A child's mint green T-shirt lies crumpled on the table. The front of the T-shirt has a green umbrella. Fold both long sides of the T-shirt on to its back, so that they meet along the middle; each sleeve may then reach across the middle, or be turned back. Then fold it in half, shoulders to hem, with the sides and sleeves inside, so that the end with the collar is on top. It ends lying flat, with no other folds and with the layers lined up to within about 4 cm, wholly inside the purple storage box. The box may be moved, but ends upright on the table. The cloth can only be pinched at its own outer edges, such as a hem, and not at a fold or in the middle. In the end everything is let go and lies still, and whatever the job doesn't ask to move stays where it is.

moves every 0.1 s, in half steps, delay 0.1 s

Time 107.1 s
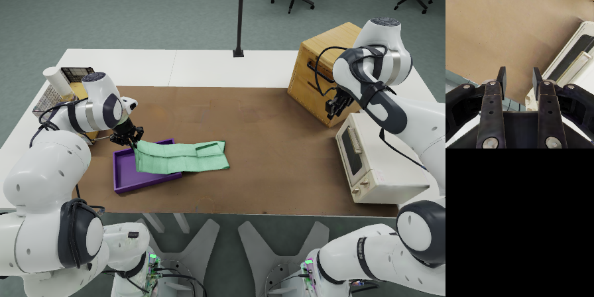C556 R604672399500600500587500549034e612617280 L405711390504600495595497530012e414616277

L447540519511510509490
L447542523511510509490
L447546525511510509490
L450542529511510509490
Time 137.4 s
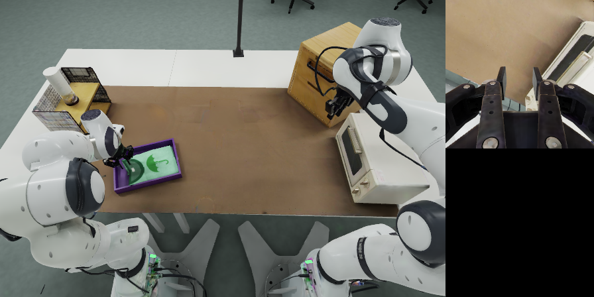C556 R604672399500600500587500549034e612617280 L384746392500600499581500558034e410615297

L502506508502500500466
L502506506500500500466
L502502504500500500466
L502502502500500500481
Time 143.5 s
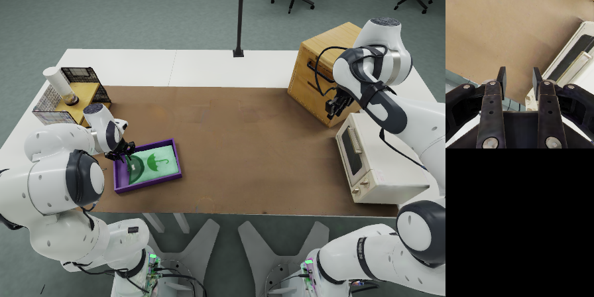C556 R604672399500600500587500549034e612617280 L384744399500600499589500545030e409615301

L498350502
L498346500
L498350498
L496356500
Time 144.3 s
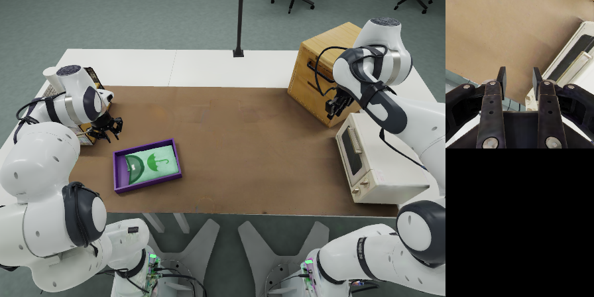C556 R604672399500600500587500549034e612617280 L385702398499600500590501545030e415615283

L490508507
L491512509
L491510509
L493510510
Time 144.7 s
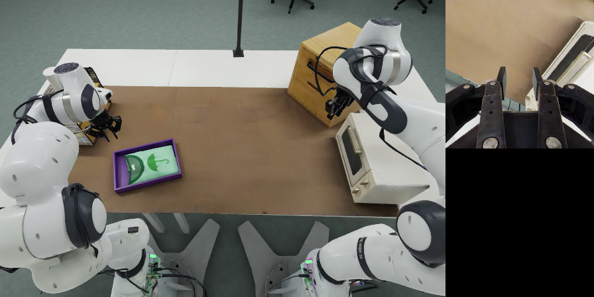C556 R604672399500600500587500549034e612617280 L385701398500600500590500545030e415615282

L495506510
L497502510
L496498508
L498498506
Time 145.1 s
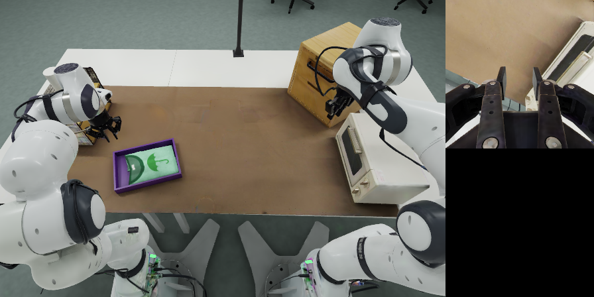C556 R604672399500600500587500549034e612617280 L384702398500600499589500545030e414615284

L498498504
hold
hold
hold
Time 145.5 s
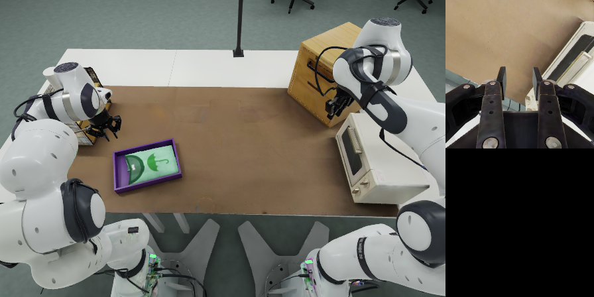C556 R604672399500600500587500549034e612617280 L384702399500600499589500545030e414615284

hold
hold
hold
hold
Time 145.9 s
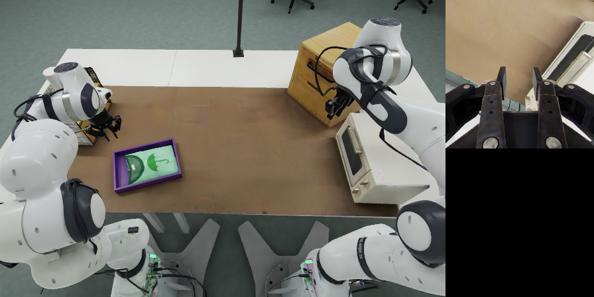C556 R604672399500600500587500549034e612617280 L384702399500600499589500545030e414615284

hold
hold
hold
hold
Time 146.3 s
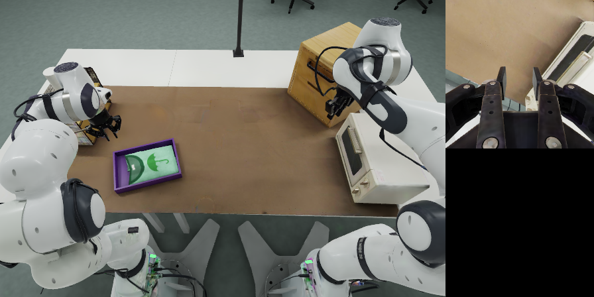C556 R604672399500600500587500549034e612617280 L384702399500600499589500545030e414615284

hold
hold
hold
hold
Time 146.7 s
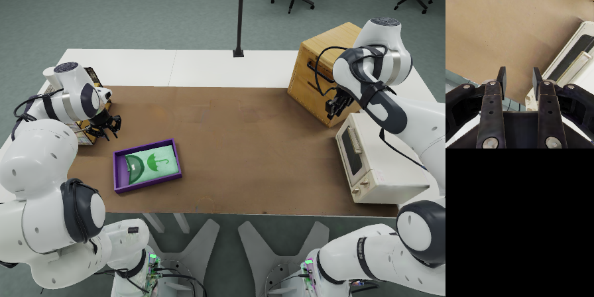C556 R604672399500600500587500549034e612617280 L384702399500600499589500545030e414615284

done
